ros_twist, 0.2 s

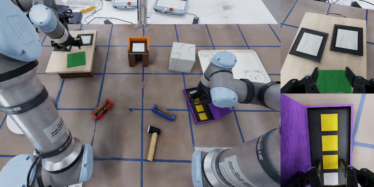R 368 -292 23, 0 0 -100, -20 98 0, 46. L 608 383 155, 45 12 -88, 25 -97 0, 62. Camera 4 -2 725, 49 2 -87, 2 -100 -1

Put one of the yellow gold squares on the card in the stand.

right_twist: {linear: {x: 0.001, y: 0.000, z: -0.003}, angular: {x: 0.00, y: 0.00, z: 0.00}}
right_gripper: {position: 0.046}
left_twist: {linear: {x: 0.000, y: 0.000, z: 0.000}, angular: {x: 0.00, y: 0.00, z: 0.00}}
left_gripper: {position: 0.062}
